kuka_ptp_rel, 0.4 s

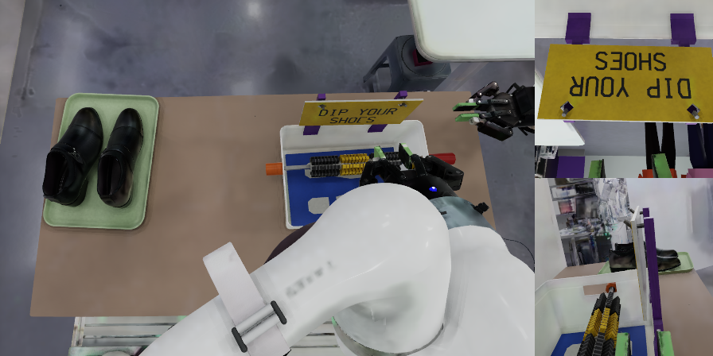R joints -51 43 31 -91 58 77 -123, 597 -424 205, -5 100 4, 100 5 -7, 20. L joints -64 19 0 -80 48 115 96, 457 -197 360, 73 -3 -68, -6 99 -10, 29. Camera 305 3 847, 23 -1 -97, -2 -100 0

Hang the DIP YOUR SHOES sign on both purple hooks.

R: PTP_REL {A1 -0.04, A2 0.04, A3 -0.02, A4 0.12, A5 -0.03, A6 -0.09, A7 0.05}
R: GRIP(19.6)
L: GRIP(30.1)
